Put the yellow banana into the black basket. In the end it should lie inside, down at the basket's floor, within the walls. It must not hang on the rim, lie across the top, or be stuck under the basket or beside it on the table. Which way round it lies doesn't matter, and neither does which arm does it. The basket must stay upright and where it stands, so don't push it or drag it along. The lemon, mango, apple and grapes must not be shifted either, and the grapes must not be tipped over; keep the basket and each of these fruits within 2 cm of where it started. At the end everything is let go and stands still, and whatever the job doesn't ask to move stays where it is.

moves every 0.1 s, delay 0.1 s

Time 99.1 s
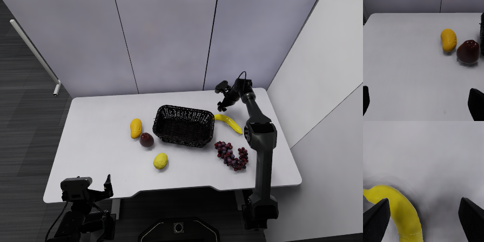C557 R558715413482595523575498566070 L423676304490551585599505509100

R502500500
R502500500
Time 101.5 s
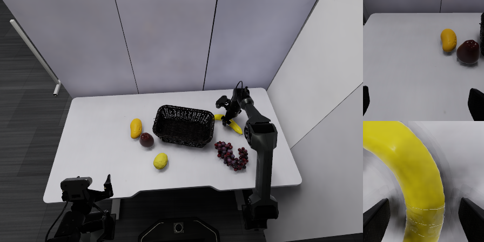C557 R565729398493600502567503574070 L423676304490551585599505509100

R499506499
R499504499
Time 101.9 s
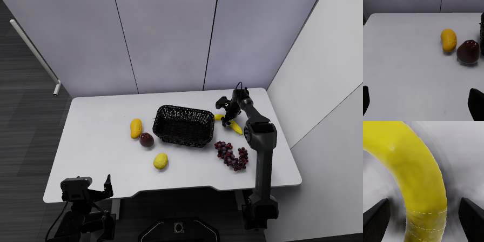C557 R565730398493600502567503574070 L423676304490551585599505509100

R499503500
R499502500
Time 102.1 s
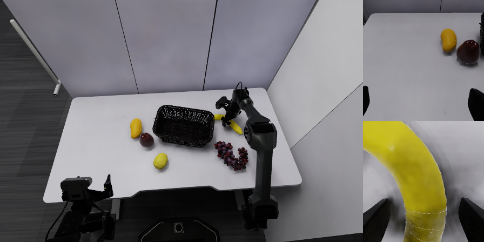C557 R565730398494600502567503574070 L423676304490551585599505509100

hold
hold
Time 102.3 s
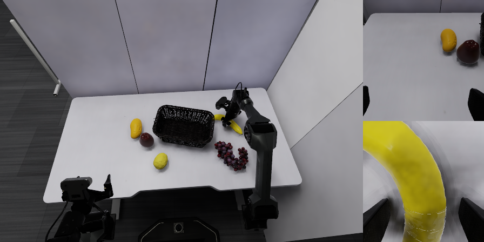C557 R565731398494600502567502574070 L423676304490551585599505509100

hold
hold
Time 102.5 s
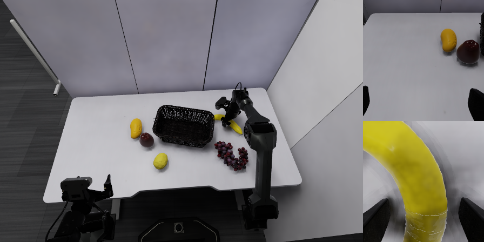C557 R565731398495600502566502575070 L423676304490551585599505509100

hold
hold
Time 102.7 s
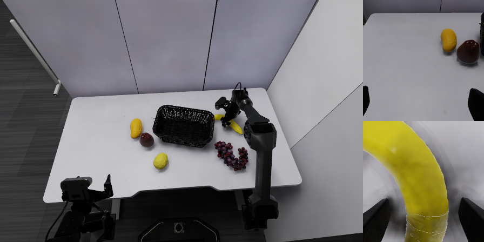C557 R565731398495600502566502575070 L423676304490551585599505509100

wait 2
R500500500500500500460
R500500500500500500460
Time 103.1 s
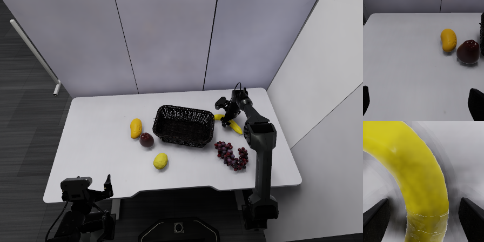C557 R565731398495600502566502575063 L423676304490551585599505509100

R500500500500500500460
R500500500500500500463
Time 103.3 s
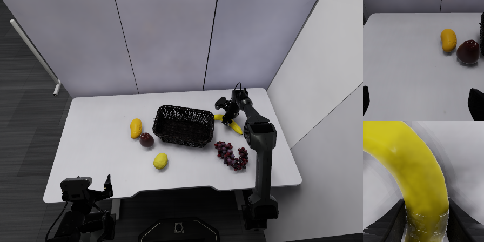C557 R565731398495600502566502575036 L423676304490551585599505509100

R500500500500500500466
R501500500500500500467
